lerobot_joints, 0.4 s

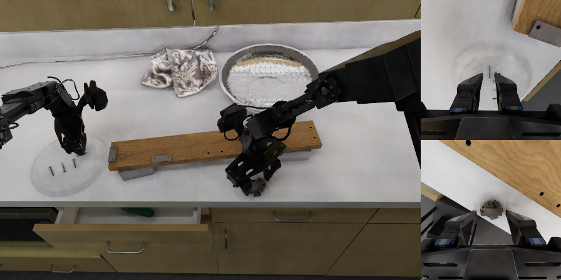R joints 23 45 13 0 34 -9, 377 -140 24, -1 -1 -100, 51 -86 0, 62. L joints 1 61 -32 0 59 77, 553 307 37, 1 0 -100, -97 -24 -1, 23. Camera -6 -18 715, 61 -3 -79, -13 -99 -6
{"right_j1.pos": 23.2, "right_j2.pos": 44.5, "right_j3.pos": 12.9, "right_j4.pos": 0.4, "right_j5.pos": 33.6, "right_j6.pos": -9.0, "right_grip.pos": 95, "left_j1.pos": 1.1, "left_j2.pos": 61.4, "left_j3.pos": -31.7, "left_j4.pos": 0.3, "left_j5.pos": 59.0, "left_j6.pos": 76.8, "left_grip.pos": 36}

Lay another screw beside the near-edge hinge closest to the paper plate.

{"right_j1.pos": 23.2, "right_j2.pos": 44.5, "right_j3.pos": 12.9, "right_j4.pos": 0.4, "right_j5.pos": 33.7, "right_j6.pos": -9.0, "right_grip.pos": 97, "left_j1.pos": 1.4, "left_j2.pos": 61.8, "left_j3.pos": -30.8, "left_j4.pos": 0.3, "left_j5.pos": 57.6, "left_j6.pos": 76.1, "left_grip.pos": 24}
